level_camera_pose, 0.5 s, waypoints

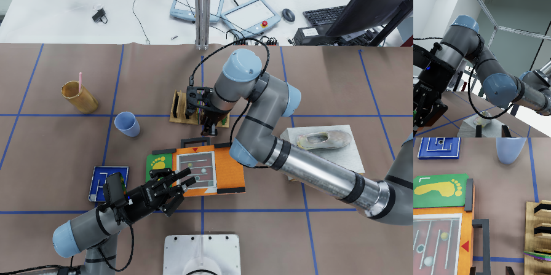R 4 662 283, -28 96 -9, -4 8 100, 40. L -36 533 91, 88 0 47, 44 -39 -81, 28. Camera 820, 2 94 35, 100 -2 0
R501665321472596491496508600040 L491633273588500547544461419028

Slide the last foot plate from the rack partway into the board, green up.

R498667336481598495553514584040
